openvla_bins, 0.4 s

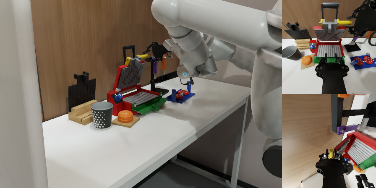R 29 -180 1263, -83 25 49, 31 95 5, 26. L 64 -57 1159, -68 21 70, 66 -25 71, 31. Camera 467, 0 -95 -32

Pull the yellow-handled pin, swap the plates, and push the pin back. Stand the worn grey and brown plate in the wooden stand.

128 128 128 128 128 128 95 111 97 131 136 125 137 116
